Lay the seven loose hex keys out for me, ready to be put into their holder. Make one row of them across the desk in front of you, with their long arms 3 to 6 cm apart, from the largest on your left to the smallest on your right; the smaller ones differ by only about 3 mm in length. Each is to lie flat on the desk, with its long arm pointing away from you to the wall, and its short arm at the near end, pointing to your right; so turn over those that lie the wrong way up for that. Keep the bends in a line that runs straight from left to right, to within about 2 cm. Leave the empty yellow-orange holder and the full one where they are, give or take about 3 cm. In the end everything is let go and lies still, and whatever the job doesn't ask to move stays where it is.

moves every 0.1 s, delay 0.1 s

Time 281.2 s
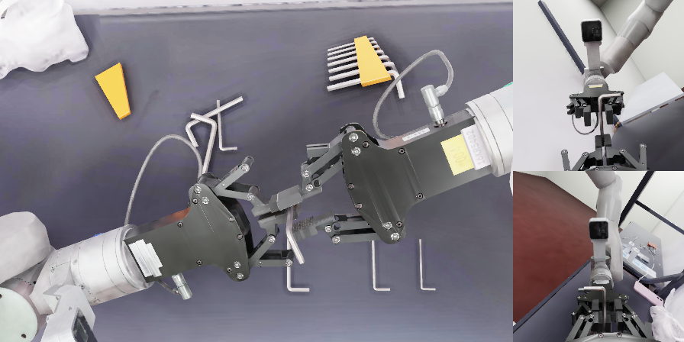C576 R501625269408520467462454580019e605585230 L504633275591466523538547420003e397607221

R494502496
R498501498499499500480 Le499505495
R499501499500500500480 Le499505495
R499501500500500500489
hold
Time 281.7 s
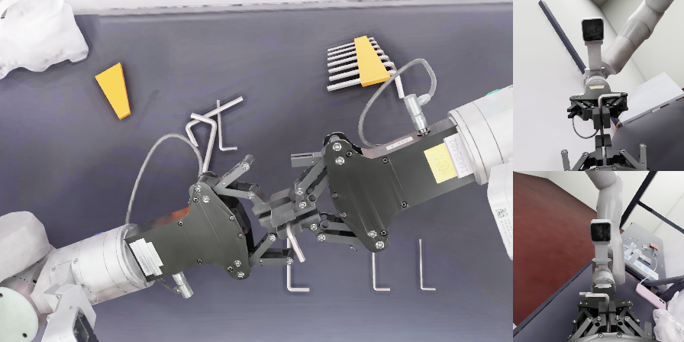C576 R499626268408520466461454580003e604586231 L504633275591466523538547420003e397608220

hold
hold
L500500499500500500514
L500500500500500500514
L500500500500500500512
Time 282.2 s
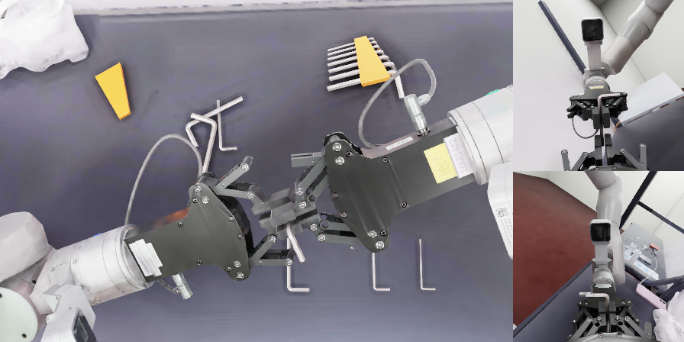C576 R500626268408520466461454580003e604586231 L504633275591466523537547420015e396608220

hold
hold
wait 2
L492503498
L484506496
R500504500506499495497 L475511493
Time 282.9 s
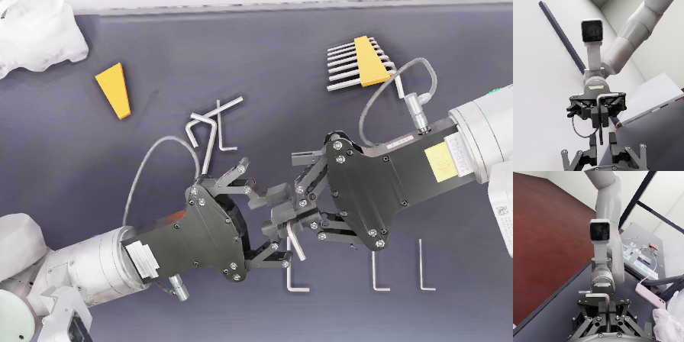C576 R500626268408522466460454579003e604584231 L500634274591466523538547420016e395606219

R499508500512498489497 L471512492
R498509500514497487497 L479510496493501505500
R497512500515497488497 L490507500486502510500
R496518499514496488497 L494503501485503512500e483471494
R495521498513495487497 L492503502485503512500e483477489
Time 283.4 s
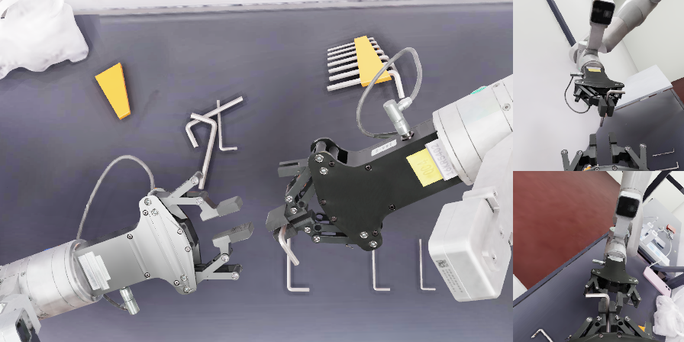C576 R499635268418550471445448565004e603580233 L492640273595484526530535411016e389598216

R494523498513494487497 L488504505485500511500
R493523497513494487497 L488505506485500511500
R493524497513494487497 L487507505485499510500
R493524497512493487497 L487506506485498510500
R493524497512492487497 L487507505485498511500
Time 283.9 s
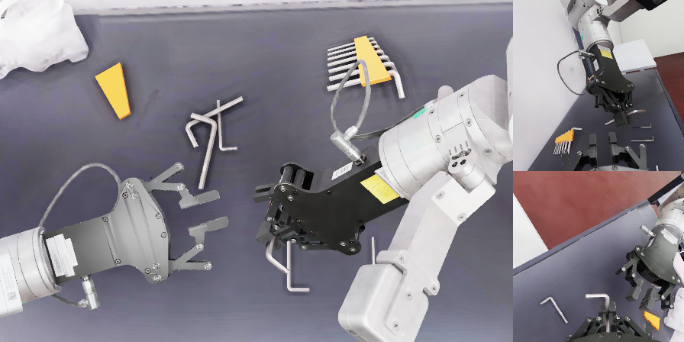C576 R497647268434572476428450549004e598577236 L487644276596508528527516405016e383590212

R493525497512492486497 L487506506485497511500
R493526496511492486497 L487507507485496510500
R493526496510491486497 L487507506485495510500
R493527496510491486497 L487507506486494511500
R493527498510491485497 L488506506486494510500
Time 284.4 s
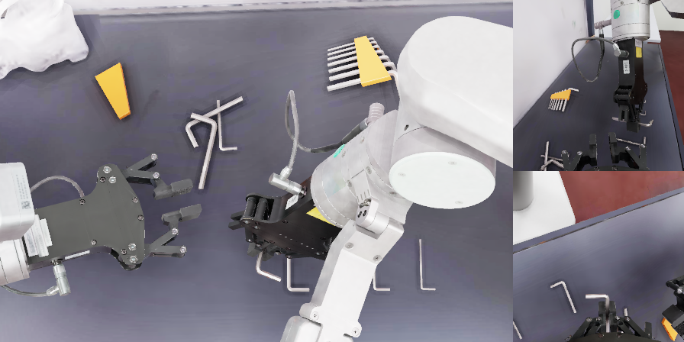C576 R494661267458589485412463529004e587575242 L480650280588536530534495406016e380583208

R494528497509491485497 L488507507486493510500
R493528498509491485497e464507509 L488507507487493510500
R495525497508490485497 L488506507488492510500e499498498
R494522495507490485497 L488507507488491510500e500500500
R496518498507490484497 L489508506488490510500
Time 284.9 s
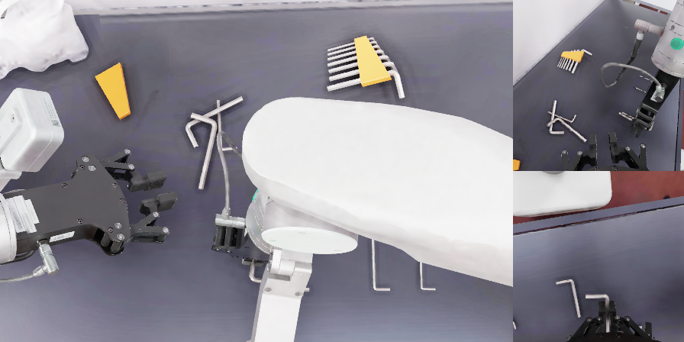C576 R493674267486599494401487511004e572576247 L473655283575559530550481415016e380580208

R496515498507490484497 L489509506488490511500
R497513500505494491497 L490507507489490510500
R497513499502498497497 L490507508490489510500
R501512500 L489509508490488511500
R500509499 L489509508491488511500
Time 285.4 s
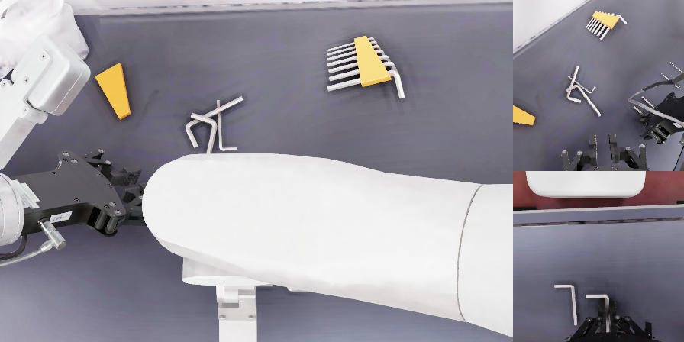C576 R492681267500600500400500502004e560577248 L465662286552581529573477435016e382580213

R500505499500500500514 L489509508492488511500
R500502500500500500507 L489509507492488511500
R500496500500500500505 L490509507493487511500
R500492499 L490508507494486511500
R500493500 L495504504497493506500
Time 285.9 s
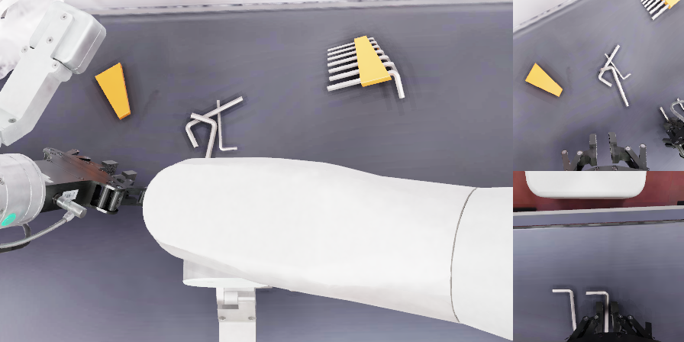C576 R492680266500600499400500502010e560578248 L459667289529592527589485456016e386580219

R501492502 L498501503498496504500e505505506
R501490501 L497502503498495504500
R500489502 L500503502498495503500
R500491501 L498503502499495503500
R501492501 L498502502499496504500
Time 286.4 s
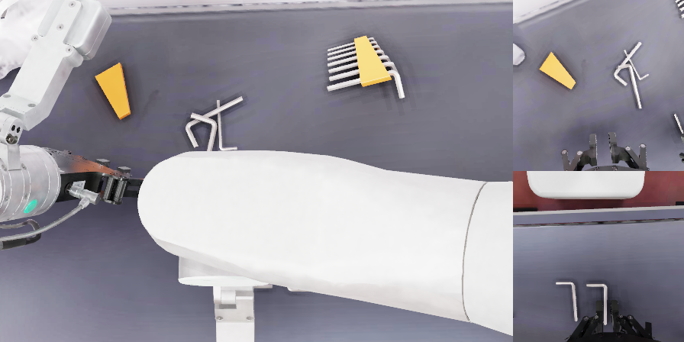C576 R492676266500600500400500502010e561576248 L458668290521594527593490464016e389581223

R501492501 L498502502499496504500
R501494502 L498502502498491507500
R500497501 L496503502497486510500
L500501502498492506500
L501500502
